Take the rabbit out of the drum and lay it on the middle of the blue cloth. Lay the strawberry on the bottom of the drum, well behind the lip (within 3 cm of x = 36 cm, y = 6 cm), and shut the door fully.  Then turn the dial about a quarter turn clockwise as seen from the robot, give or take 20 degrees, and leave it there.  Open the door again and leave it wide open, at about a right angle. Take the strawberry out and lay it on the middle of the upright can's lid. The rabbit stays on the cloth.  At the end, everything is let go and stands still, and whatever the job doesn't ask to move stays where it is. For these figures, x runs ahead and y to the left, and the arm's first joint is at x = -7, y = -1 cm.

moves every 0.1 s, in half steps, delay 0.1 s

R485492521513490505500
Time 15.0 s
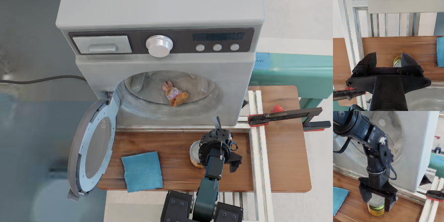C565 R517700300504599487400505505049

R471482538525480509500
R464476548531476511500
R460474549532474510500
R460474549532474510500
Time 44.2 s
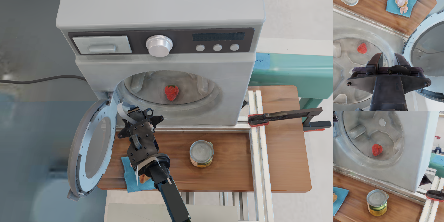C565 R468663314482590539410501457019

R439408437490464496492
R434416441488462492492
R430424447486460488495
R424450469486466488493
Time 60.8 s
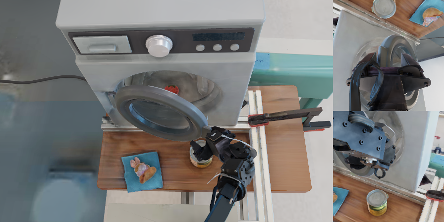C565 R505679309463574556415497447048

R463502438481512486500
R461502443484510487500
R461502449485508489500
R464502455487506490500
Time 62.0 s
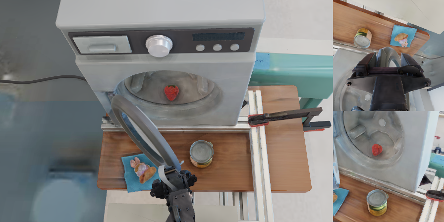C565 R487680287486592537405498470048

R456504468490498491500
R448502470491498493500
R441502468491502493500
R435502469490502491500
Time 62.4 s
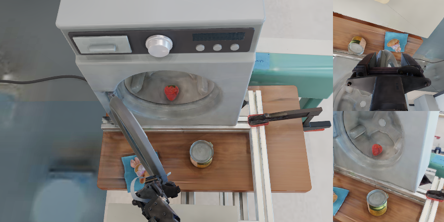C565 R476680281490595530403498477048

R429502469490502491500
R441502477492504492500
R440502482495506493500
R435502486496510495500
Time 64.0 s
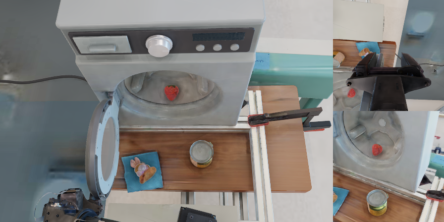C565 R439680275499598521400500496048

R488502503
R494502502
hold
hold
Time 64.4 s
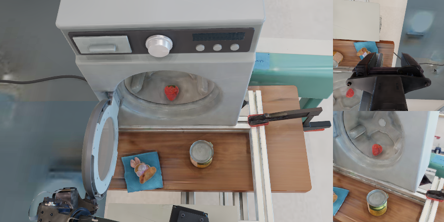C565 R438680275499598521400499497048

hold
hold
hold
hold
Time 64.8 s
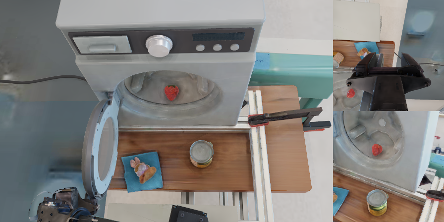C565 R438680275499598521400500498048

R522500480498486501500
R543502458494470500500
R534498468496476502500
R540498492493480509500
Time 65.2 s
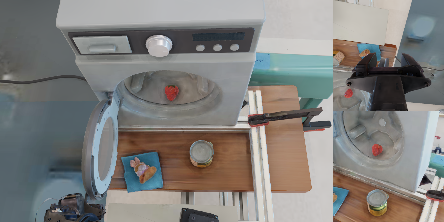C565 R442680271499598520401502488048

R558504508488474512500
R553502512491484510500
R550502527500496515500
R557506532503494518500
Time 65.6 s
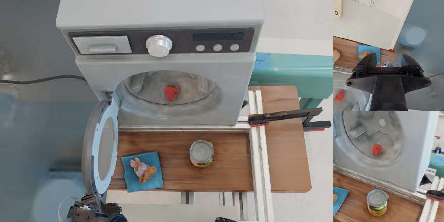C565 R451681271489599513405494469048

R565506536503498518500
R556506550508510514500
R547508565513520510500
R544510568513524505500
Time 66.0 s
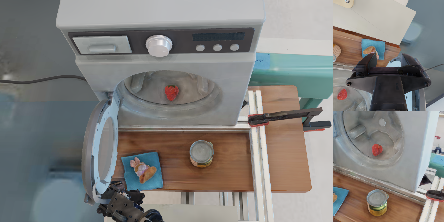C565 R461682279481597517406487469048

R532508545508518503500
R529506549507514501500
R528506562511514500500
R533506573512520497500
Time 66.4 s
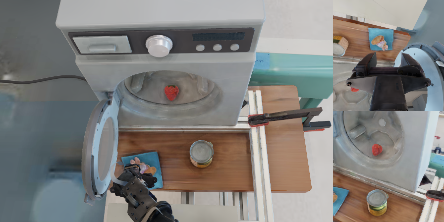C565 R466683289481595526403487478048

R526508552507514497500
R525506555510510498500
R532506565513508495500
R537508573512510493500
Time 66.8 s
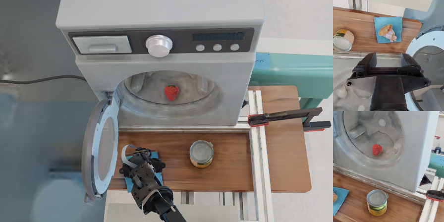C565 R471684300485593533402489487048

R528506551507508497500
R528508551508504494500
R532506565513504495500
R536508574513504495500
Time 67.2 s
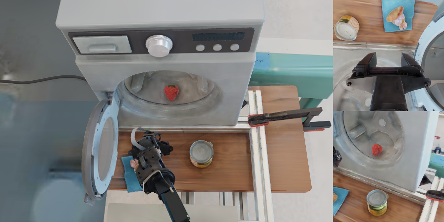C565 R476685311489591539401492490048

R530506550508504494500
R528506551508504494500
R527506565510502493500
R532510576512502493500
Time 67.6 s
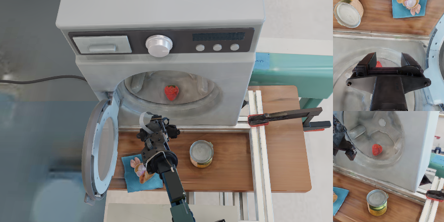C565 R481687324493588546400496492048

R525510548508500494500
R520510548507504495500
R518508564507506497500
R519510570508508499500
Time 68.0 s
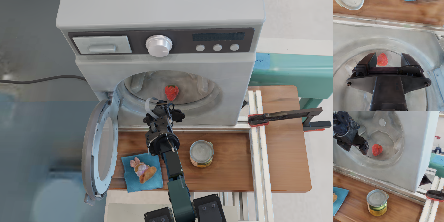C565 R484688334496586550400500493048

R517510545504506498500
R512506538504506500500
R507504538504506500500
R509506537504506498500
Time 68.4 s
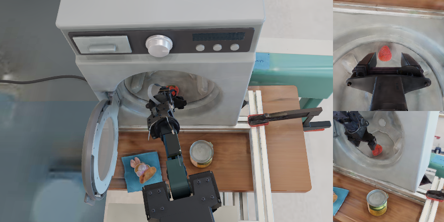C565 R485690343498585553400500497048

R508506529504506498500
R508504525
R508504518
R510502518503502501500
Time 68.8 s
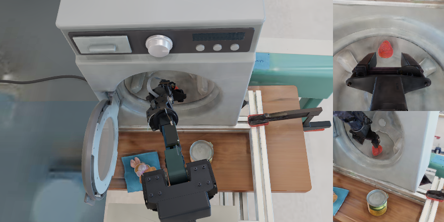C565 R485691348500584554400500500048

R509502516503504501500
R510502518
R507502517502504499500
R507500510
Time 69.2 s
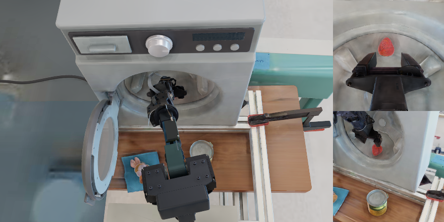C565 R485691351500584555400500501048

R506500504
R506500504
R506500504
R505500502
